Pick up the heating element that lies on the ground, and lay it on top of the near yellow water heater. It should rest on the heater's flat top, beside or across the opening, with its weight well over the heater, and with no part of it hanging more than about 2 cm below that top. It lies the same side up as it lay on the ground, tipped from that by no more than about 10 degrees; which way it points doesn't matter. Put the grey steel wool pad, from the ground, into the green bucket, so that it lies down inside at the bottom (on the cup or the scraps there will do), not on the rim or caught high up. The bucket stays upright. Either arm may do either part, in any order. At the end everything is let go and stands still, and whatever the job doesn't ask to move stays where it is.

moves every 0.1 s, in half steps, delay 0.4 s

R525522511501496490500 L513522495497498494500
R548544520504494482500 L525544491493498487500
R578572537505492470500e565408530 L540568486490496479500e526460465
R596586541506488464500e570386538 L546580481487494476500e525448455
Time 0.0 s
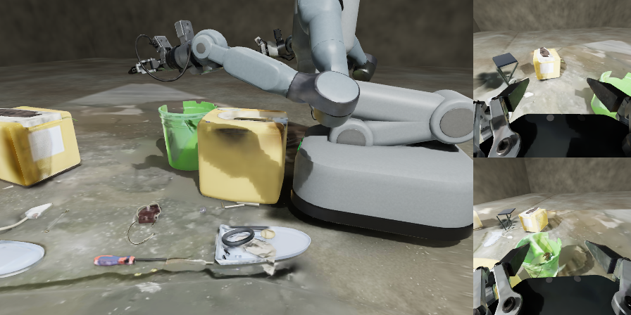C522 R501532653403525503504501600102e653536612 L418529498420531552554500584102e560539425

R605596548507486458500 L554590482483496474500
R607596548506488460500 L556592484485496472500
R605592550506488462500 L554588484485494474500e508448463
R607592548506488460500e524404535 L554588484485494474500e496428449
R605590548506488460500e515406542 L558592486485496472500
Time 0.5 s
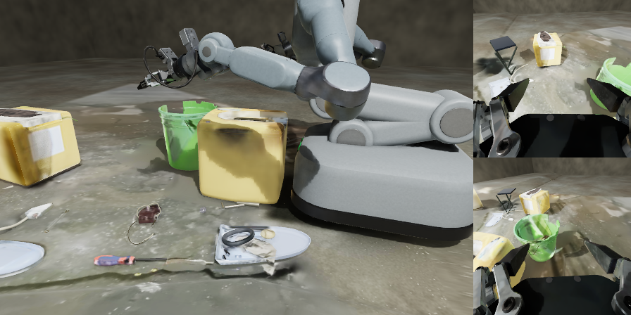C522 R517545659410544497495497600102e663521617 L426544495424546546551499586102e564532420

R608592544506488460500 L556594484485496472500
R608592544506488460500 L556594484485496472500e472440467
R606590544506488462500 L556594482485496472500e463440470
R606588542504488462500 L557594480485496472500
R608590540505488460500e478450548 L557594480485496472500
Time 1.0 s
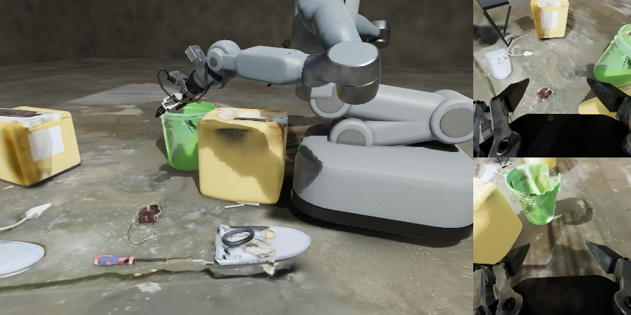C522 R542568670431571491482495598102e669500626 L439566490435568535546498589102e565521412

R608592538505486460500 L552590482485496474500e449468490
R608592538505486460500 L551588480485496474500e442470493
R589574530502490468500 L540572482486496478500
R568556522501494476500 L530556487490496485500
R539530508499496488500 L513528495497498494500e478492500
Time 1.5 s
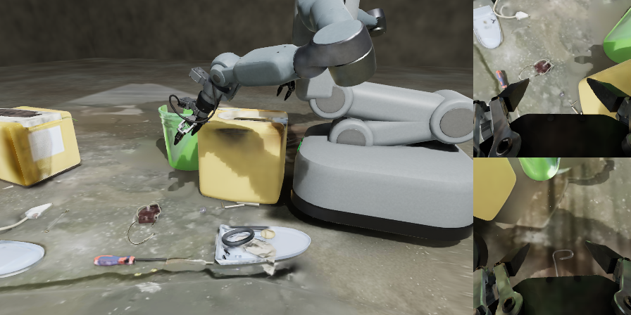C522 R569591682462592491468496595102e666487637 L455590485454586522541499591102e556511407

R516512500 L506510499e484484496
R504502498 L498500496
R504502498
R504500498
R504500498
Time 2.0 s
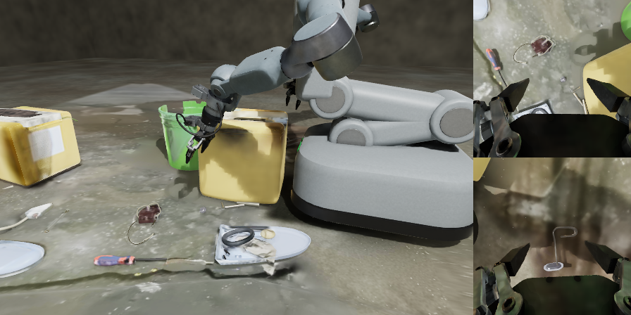C522 R582603687478597491462501593102e661483644 L461602482464592515539500592102e549508407

R504502498
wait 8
R514526504503500494460 L505532509495498489460
R525552509505500491460 L510566515492496479460
R538584518508498487460 L509600527489494471460e395532540
R548602524508498483471 L507620527486494466472e373532558
R552608522508498481484 L507632529484494464484
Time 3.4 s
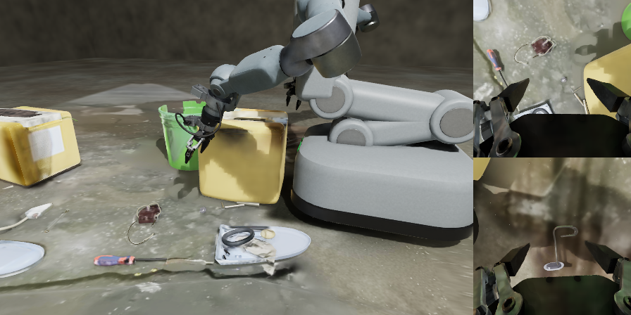C522 R583604687479597490462501592098e660483645 L462603482465593514538500592097e546508408

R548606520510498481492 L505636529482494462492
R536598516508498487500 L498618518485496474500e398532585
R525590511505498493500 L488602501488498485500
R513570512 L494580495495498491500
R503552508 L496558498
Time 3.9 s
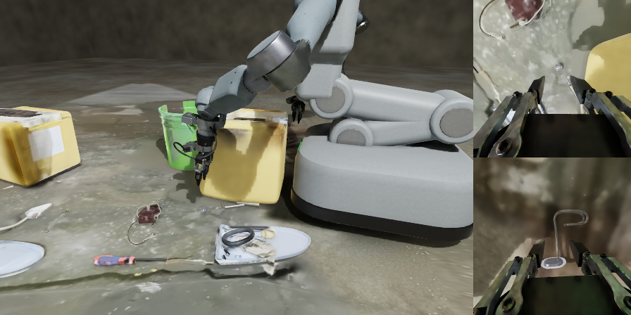C522 R593626691493600495460501592047e651486654 L468630490494600505532498595047e524517419

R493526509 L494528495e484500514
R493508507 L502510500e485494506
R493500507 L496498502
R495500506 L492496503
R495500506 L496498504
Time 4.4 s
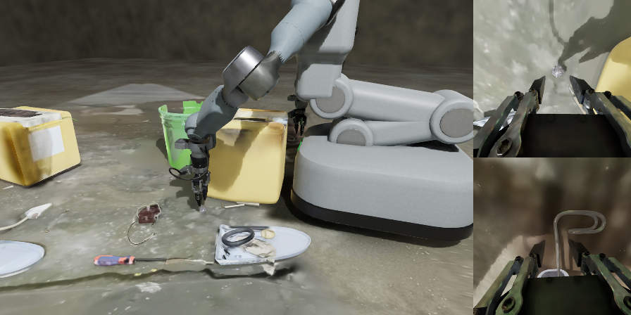C522 R598644692498600497459502591046e641493660 L468651491505600499530500595046e511523433

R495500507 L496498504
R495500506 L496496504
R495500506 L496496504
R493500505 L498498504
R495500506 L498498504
